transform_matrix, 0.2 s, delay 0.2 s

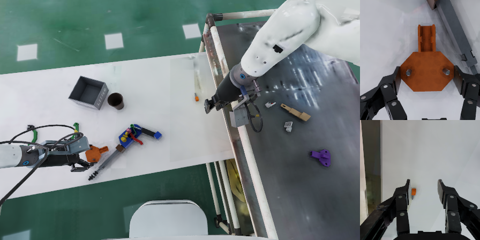R 391 -163 182, 2 10 -99, -31 95 9, 41. L 242 333 25, 13 -32 -94, -92 -39 0, 76. Camera 138 0 809, 32 -6 -95, -2 -100 5
right matrix: -0.950 -0.312 0.023 0.391 -0.308 0.946 0.099 -0.163 -0.053 0.087 -0.995 0.182; gripper: 0.041
left matrix: 0.367 -0.920 0.133 0.242 -0.865 -0.391 -0.316 0.333 0.342 0.001 -0.940 0.025; gripper: 0.076

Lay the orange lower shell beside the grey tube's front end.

right matrix: -0.950 -0.312 0.022 0.391 -0.308 0.946 0.100 -0.164 -0.052 0.088 -0.995 0.182; gripper: 0.042
left matrix: 0.370 -0.920 0.133 0.241 -0.864 -0.393 -0.315 0.334 0.342 0.002 -0.940 0.013; gripper: 0.035
